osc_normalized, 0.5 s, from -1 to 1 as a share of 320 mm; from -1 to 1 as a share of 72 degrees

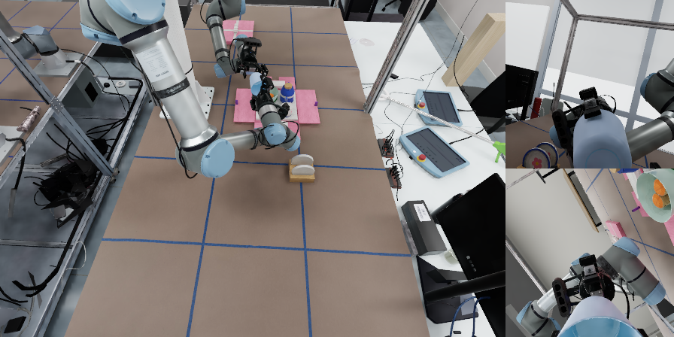R 381 -175 279, -25 97 0, -48 -12 -87, 77. L 368 -128 273, 26 -97 1, -93 -25 26, 88. Camera 401 -1120 1004, -2 56 -83, 100 4 0

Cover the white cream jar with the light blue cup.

[0.000, 0.000, 0.000, 0.000, 0.000, 0.000, 0.16, 0.023, -0.087, -0.002, 0.000, 0.000, 0.000, -1.00]
